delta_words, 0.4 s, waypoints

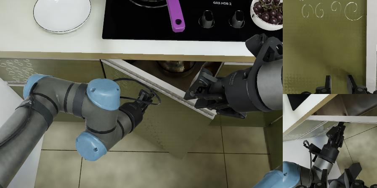R 114 517 222, -50 83 24, 75 55 -36, 29. L 29 799 349, 49 55 68, 32 -84 44, 28. Camera 694, 0 91 41, 100 0 0

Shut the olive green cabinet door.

R right 0 tipaway 0 open 1 L right 12 down 1 away 27 tipaway 2 ccw 1 tipright 1 close 1
